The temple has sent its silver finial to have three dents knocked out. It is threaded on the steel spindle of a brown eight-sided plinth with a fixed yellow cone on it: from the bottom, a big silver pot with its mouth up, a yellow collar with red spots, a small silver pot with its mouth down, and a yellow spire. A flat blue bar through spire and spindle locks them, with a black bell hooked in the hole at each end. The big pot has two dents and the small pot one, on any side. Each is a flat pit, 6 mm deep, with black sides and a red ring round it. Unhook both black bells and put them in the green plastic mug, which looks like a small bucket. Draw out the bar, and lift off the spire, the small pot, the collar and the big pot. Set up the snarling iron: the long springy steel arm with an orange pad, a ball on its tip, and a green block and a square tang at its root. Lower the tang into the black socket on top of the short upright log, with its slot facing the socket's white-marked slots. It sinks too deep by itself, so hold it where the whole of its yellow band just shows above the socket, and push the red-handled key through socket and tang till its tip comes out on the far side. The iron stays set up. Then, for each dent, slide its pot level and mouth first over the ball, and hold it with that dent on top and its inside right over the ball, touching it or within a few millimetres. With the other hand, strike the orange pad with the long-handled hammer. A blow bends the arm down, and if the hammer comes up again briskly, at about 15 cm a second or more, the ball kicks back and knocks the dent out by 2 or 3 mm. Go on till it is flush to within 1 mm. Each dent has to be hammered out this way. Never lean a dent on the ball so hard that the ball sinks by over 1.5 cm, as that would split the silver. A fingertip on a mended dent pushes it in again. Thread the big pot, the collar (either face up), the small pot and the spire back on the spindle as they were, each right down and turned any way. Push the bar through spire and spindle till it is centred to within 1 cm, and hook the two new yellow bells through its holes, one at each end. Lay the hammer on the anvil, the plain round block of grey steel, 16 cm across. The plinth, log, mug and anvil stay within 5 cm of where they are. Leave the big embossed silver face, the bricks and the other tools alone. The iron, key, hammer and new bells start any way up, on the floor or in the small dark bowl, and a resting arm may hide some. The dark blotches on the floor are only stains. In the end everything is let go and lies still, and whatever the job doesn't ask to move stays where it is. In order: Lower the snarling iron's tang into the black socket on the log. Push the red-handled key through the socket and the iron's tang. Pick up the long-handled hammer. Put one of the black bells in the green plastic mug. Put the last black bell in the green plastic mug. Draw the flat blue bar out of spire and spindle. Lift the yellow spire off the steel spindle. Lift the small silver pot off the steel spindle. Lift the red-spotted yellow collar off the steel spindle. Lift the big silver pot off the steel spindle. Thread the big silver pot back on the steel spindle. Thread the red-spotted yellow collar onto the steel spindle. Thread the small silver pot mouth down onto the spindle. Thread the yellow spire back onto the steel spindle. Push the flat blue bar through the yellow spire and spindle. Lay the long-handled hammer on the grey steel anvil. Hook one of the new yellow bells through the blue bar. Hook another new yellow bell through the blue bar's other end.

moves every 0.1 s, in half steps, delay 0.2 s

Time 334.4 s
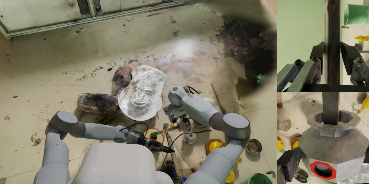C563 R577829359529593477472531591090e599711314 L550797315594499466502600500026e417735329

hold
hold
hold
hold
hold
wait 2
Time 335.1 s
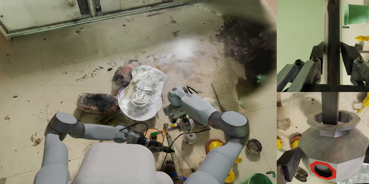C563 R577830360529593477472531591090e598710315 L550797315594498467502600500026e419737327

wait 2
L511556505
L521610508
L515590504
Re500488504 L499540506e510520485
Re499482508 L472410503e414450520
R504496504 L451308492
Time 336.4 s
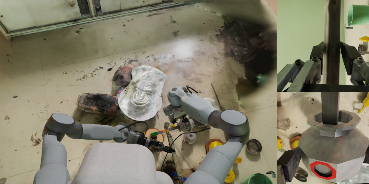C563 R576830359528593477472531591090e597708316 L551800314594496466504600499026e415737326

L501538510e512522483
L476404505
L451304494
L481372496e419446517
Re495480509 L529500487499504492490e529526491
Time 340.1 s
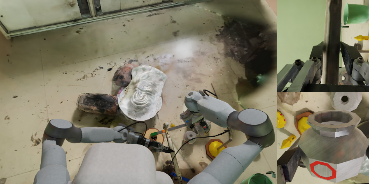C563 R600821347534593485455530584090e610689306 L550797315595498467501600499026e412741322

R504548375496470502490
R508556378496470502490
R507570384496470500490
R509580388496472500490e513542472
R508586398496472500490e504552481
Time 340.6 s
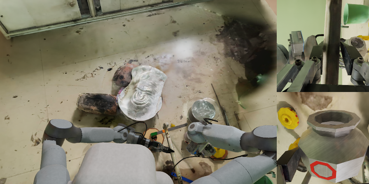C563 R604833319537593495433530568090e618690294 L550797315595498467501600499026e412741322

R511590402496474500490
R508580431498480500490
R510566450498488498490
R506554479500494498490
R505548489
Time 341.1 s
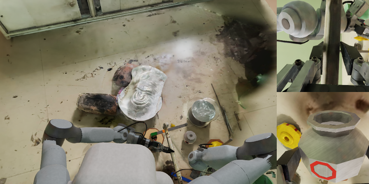C563 R605854300536593502421530553090e618701293 L550797315595498467501600499026e412741322

R502534498e494530497
R502522500e499520492
R502510498
R504504498
hold
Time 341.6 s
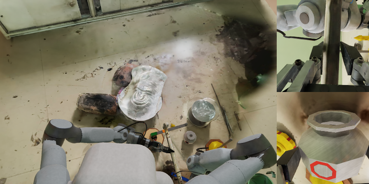C563 R606861299537593502420531552090e615708294 L550797315595498467501600499026e412741322

hold
R500502498500500500514
R500502498500500500512
R500500498500500500510
hold
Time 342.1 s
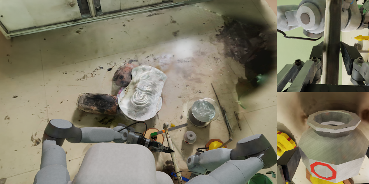C563 R606861299537593502420531552097e615708294 L550797315595498467501600499026e412741322

hold
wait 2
R494486499
R488472497
R477444495
R467422492
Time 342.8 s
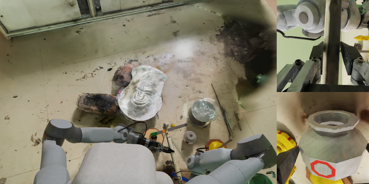C563 R605859299537593502420530552101e617706291 L550797315595498467501600499026e412741322

R477444491510500519500
R491474489520500536500e560442374
R523490469523502542500e558444338
R523496475528502547500
R535498472527504545500
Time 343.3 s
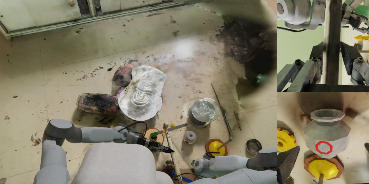C563 R600848299515598516415505553101e625694274 L550797315595498467501600499026e412741322

R541500473527504543500
R545502471527502543500
R551504468527502543500
R548512466527502541500
R543518471527498541500
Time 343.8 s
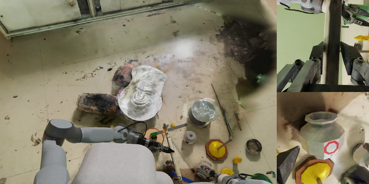C563 R604845295472586543427452549101e628693256 L550797315595498467501600499026e412741322

R535524470525496539500
R531528476522498536500
R522526481515496522500
R519520486509496511500
R515510494e491528477
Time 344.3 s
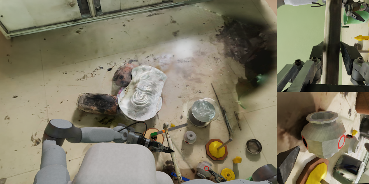C563 R608848292446559560451420534101e623716267 L550797315595498467501600499026e412741322

R506506495e502502484
R508498503
R506500501
hold
hold
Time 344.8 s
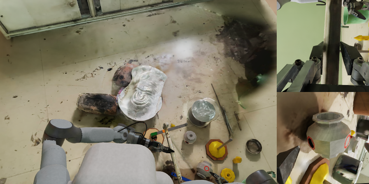C563 R609849291444557561452418532101e620724264 L550797315595498467501600499026e412741322

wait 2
R495508509
R488516516
R475524527
R472526533
R472524537500498500500
R474524535e494510501
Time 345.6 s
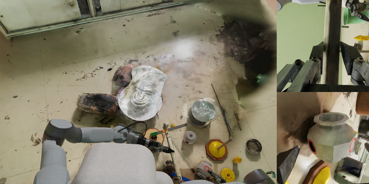C563 R606854295445557560452419533101e619726265 L550797315595498467501600499026e412741322

R477520531e496510496
R481516526
R489508511
R494502505
R500500502500500500492
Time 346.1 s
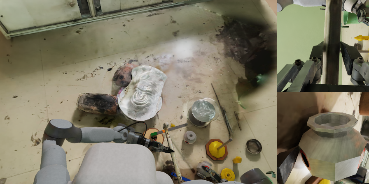C563 R601858301444558560451419533101e617729266 L550797315595498467501600499026e412741322

R502502502500500500492
R502502502500500500460
R498500502502500500460
R496500500500500500460
R498500500500500500460
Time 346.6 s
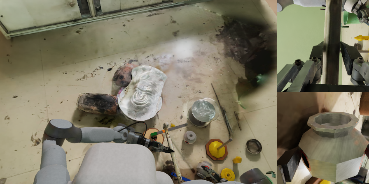C563 R602859301444558560451419533090e617729266 L550797315595498467501600499026e412741322

R498500500500500500460
R498486500
R500470500500500498490
R504470500490500483490
R504478500478500468490
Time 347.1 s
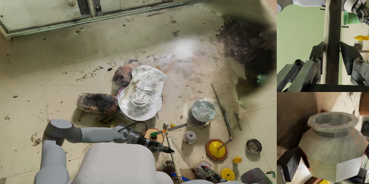C563 R601856301445558559450420533090e619723266 L550797315595498467501600499026e412741322

R491480507476502465490e544378479
R483486510476502463490e531400468
R481486512476502463490
R482486516476502463490
R483488508476502463490
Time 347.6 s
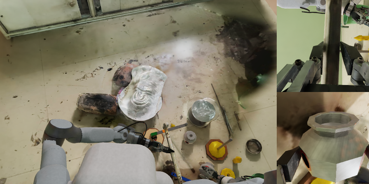C563 R605856299473587540425455549090e627702264 L550797315595498467501600499026e412741322

R485490508476500463490
R487492506473500461490
R487494508473500461490
R483494510476498463490
R489496509475498461490
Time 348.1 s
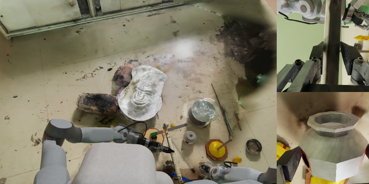C563 R606856298511598515417501556090e627698268 L550797315595498467501600499026e412741322

R491502507480498470490
R491508509488498479490e475542547
R506516503494500487490e482534522
R502526502497502494490
R506522501
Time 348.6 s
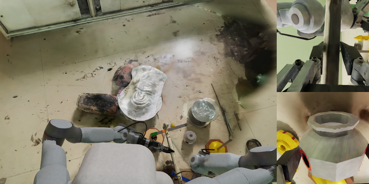C563 R605858298534594500420529552090e621707283 L550797315595498467501600499026e412741322

R504516504
R506508501
R502504500
R502504500
R502504500
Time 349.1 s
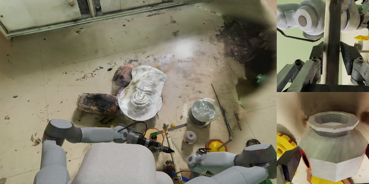C563 R605861298536593499421531553090e619710285 L550797315595498467501600499026e412741322

R502504500
R502504500
R502504500
R502504500
R502504500
R502504500
R502504500
R502504500
R502504500
R502504500500498500514
R502504500500498500512
R502504500500500500510
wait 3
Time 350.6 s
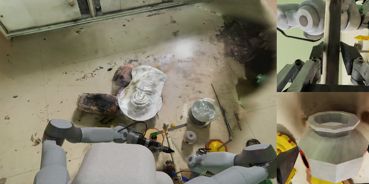C563 R606861298536593499421531553101e619710285 L550797315595498467501600499026e412741322

hold
R496486500
R490472499
R480446498502500504500
R471426495503500510500
R481434492509502525500
R493450491514502539500
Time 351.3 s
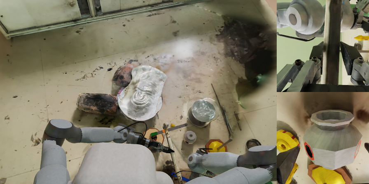C563 R603852298533594500420528553101e623703277 L550797315595498467501600499026e412741322

R516462480517504544500
R518470484520504550500
R530484482524508550500
R540494481527510545500
R545508473529508541500
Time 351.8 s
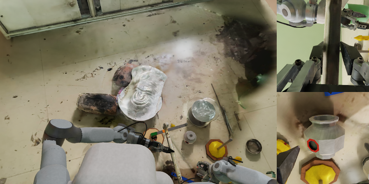C563 R601842297489598518419481555101e630689254 L550797315595498467501600499026e412741322

R547516470529506541500
R543528471530504537500
R541536473534502534500
R535540468530498531500
R533540468527496527500e456656523
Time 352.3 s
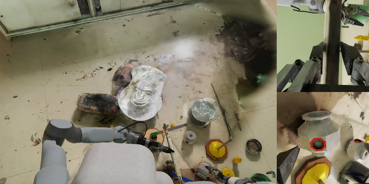C563 R606844295454574549440434545101e628697257 L550797315595498467501600499026e412741322

R527530475520496516500e464616486
R524520485511498507500
R518508496
R508504501
R504500502
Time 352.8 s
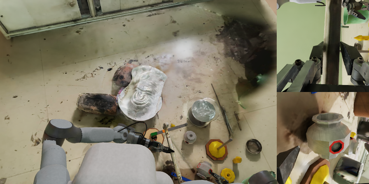C563 R610849291443558558451419533101e621722263 L550797315595498467501600499026e412741322

hold
hold
R495508511
R486516518
R477524527
R476526533
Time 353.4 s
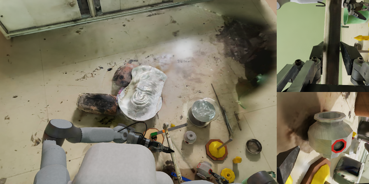C563 R609851292443558558451419533101e620724263 L550797315595498467501600499026e412741322

R474524535
R476524533e492516499
R479520529e493514495
R483516524
R491510511
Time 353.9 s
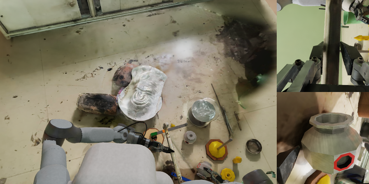C563 R602857300443558558451419532101e618728265 L550797315595498467501600499026e412741322

R496504504
R502502502502500500492
R504502500500500500492
R502502498500500500460
R502502500500500500460
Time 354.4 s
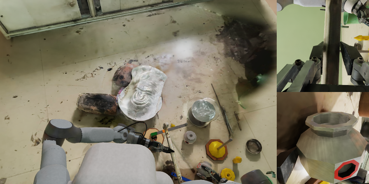C563 R601859301443557559451419532095e617729265 L550797315595498467501600499026e412741322

R500500500500500500460
R500500500500500500460
R500500500500500500460
R502486500
R502470500
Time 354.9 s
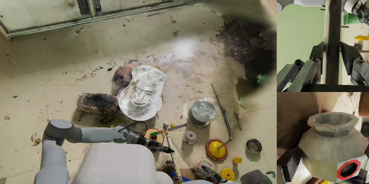C563 R601859301443557559451419532090e618726265 L550797315595498467501600499026e412741322

R500438520496506496490
R494418539491512495490
R480420585489524491490
R464442611481530488490e532388460
R452438628481532490490e519414456
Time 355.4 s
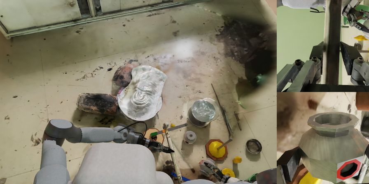C563 R605847307454568558448427544090e625709263 L550797315595498467501600499026e412741322

R455436634483532490490
R459440630483532488490
R462440629482530486490
R464440629482530486490
R465442631482530484490
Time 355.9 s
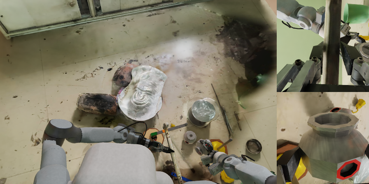C563 R599837337483585550457448574090e629694260 L550797315595498467501600499026e412741322

R464446625482526486490
R471448618484526486490e478536585
R486462588489520489490e481530565
R491474561495512494490
R505492524498506496490
